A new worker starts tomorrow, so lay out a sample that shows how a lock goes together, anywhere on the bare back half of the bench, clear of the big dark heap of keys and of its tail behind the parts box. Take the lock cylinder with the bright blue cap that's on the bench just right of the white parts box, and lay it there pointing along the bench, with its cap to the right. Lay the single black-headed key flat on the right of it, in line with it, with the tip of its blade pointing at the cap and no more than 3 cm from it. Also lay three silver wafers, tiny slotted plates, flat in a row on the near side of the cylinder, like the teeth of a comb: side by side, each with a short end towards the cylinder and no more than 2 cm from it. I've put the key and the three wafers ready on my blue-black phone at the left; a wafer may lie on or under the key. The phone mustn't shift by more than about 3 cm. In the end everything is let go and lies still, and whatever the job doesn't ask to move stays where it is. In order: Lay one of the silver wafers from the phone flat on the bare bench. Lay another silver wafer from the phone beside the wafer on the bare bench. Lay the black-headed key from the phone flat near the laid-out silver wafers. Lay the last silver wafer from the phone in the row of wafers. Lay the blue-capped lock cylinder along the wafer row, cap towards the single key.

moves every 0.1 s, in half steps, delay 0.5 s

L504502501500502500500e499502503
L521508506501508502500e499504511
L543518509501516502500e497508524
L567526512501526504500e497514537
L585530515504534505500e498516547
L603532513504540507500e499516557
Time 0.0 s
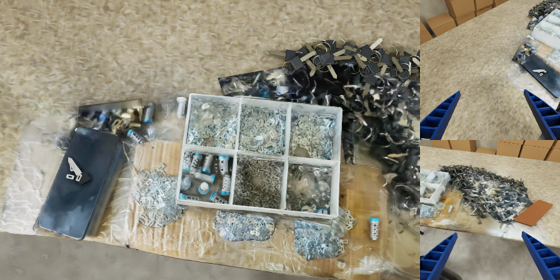C575 R620673235495559581600497508102e582639127 L406679309563558552565498424102e385650214

L612534509506546511500e502514565
L620532500511552513500e504510572
L622530493511556515500e507506575
L619530485514558517500e509500581
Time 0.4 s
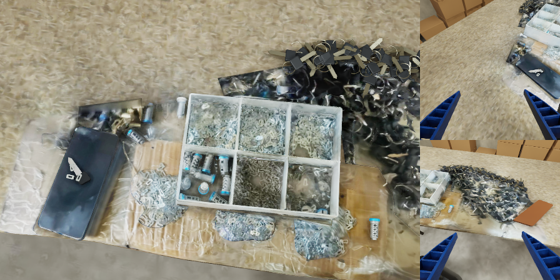C575 R620673235495559581600497508102e582639127 L418684311569559541551500414102e384652220

L612528477517562520500e513492580
L599526469517562522500e515484579
L583524465520562523500e518476576
L566526462521562525500e520470571
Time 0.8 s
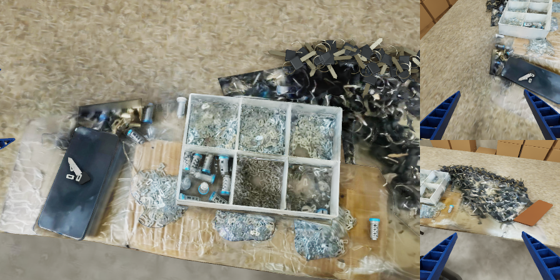C575 R620673235495559581600497508102e582639127 L442691312574564519517509402102e385654234

L545526465521560527500e521464565
L528524468524556528500e520458557
L512522473524552528500e519454546
L497518478521550527500e517452541
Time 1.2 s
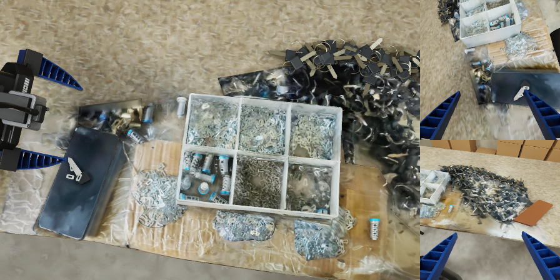C575 R620673235495559581600497508102e582639127 L462697306566575496470521407102e388651250

L484516484519544527500e516452531
L475512489519540526500e514452523
L470508493516536524500e511456515
L468506498515530520500e509460510
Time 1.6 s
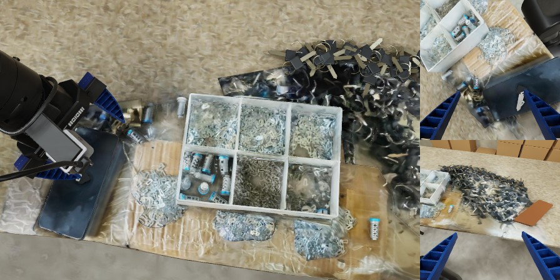C575 R620673235495559581600497508102e582639127 L469703299545588486431525432102e392643262

L468504500512526519500e506464505
L470502499509520516500e505470503
L475500500508516512500e502476499
L481500500505510509500e501482497
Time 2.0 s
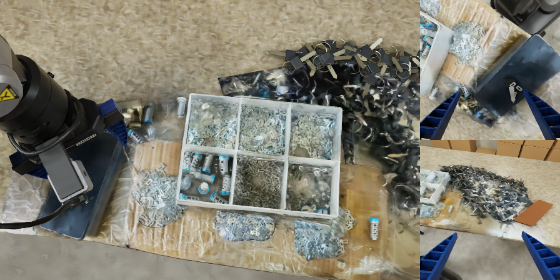C575 R620673235495559581600497508102e582639127 L464706297524596487410517459102e394634267

L490498501504506505500e502490499
L496498501e500496500
hold
hold
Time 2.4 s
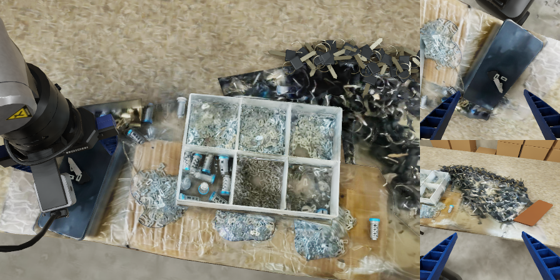C575 R620673235495559581600497508102e582639127 L458706297511599492404509474102e395628268

hold
hold
L499504498500502500460
L499508496500502500460
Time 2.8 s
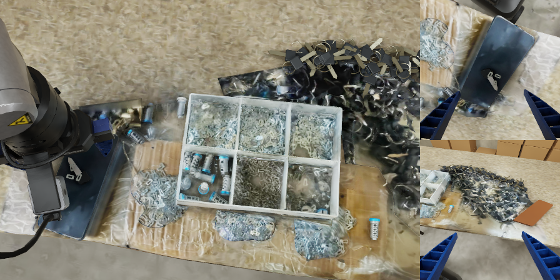C575 R620673235495559581600497508102e582639127 L457706297509599493403507477102e395626268

L499508496498500501460
L498508494499500503460
L499510496501500502460
L501510496500502500472
L500510494498502501488
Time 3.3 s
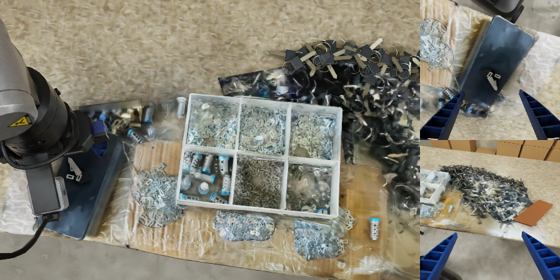C575 R620673235495559581600497508102e582639127 L457706297509599494403507478069e395626268

L500510494e504490505
L500510494e505488503
L499506496
L499506496
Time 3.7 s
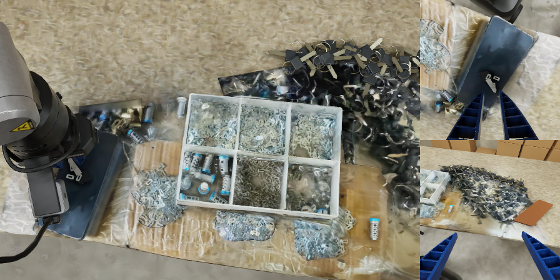C575 R620673235495559581600497508102e582639127 L457708296508599494403506478015e396627268

L499508496499500503500
L498510494
L503510495
L501508496500502500500
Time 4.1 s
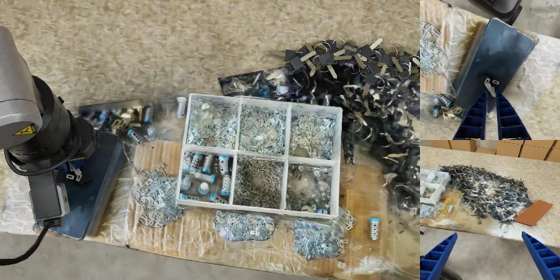C575 R620673235495559581600497508102e582639127 L457710295507599493402506479012e396626268

L501508496
L500506500
L500506500e504492505
L499506503e506492505
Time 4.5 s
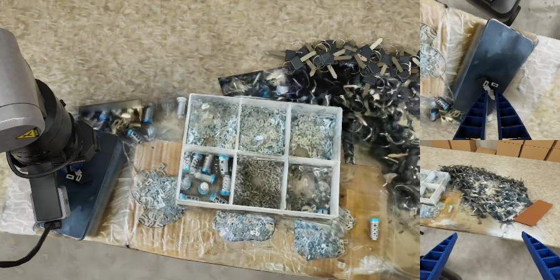C575 R620673235495559581600497508102e582639127 L456711295506600493402505479012e396627269

L499504504
L501504504
L501506504
L499506504
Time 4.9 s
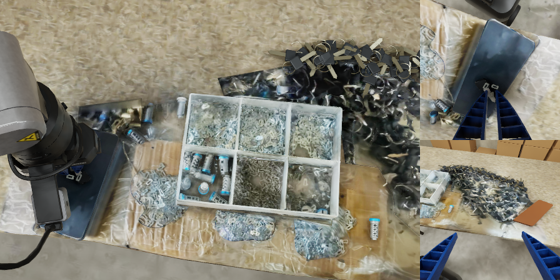C575 R620673235495559581600497508102e582639127 L457713294506600492402505480012e396627269

L499506503
L499506503
L499506503
L500500500
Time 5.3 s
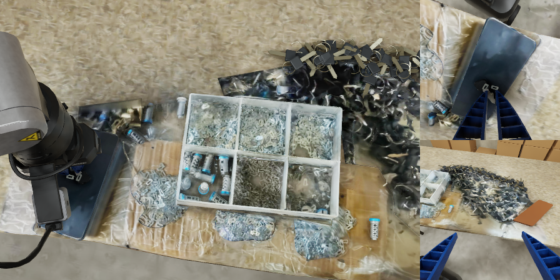C575 R620673235495559581600497508102e582639127 L456713295506600493402504480012e397627269

hold
hold
hold
L500502500
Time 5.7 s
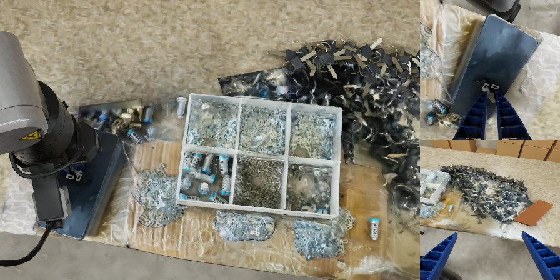C575 R620673235495559581600497508102e582639127 L456714295506600493402505480012e397627269

hold
L500502500500500500488
L500502500500500500488
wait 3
L500494500
L498488501
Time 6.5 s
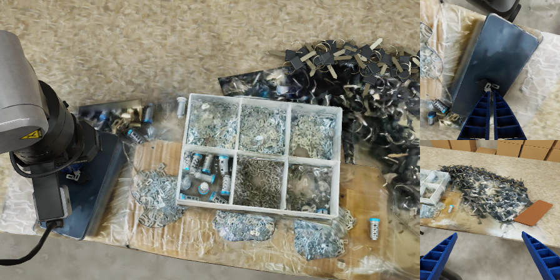C575 R620673235495559581600497508102e582639127 L456714295506600493402505480004e397627270

L499446503
L501408504
L503436510
L502480508
hold
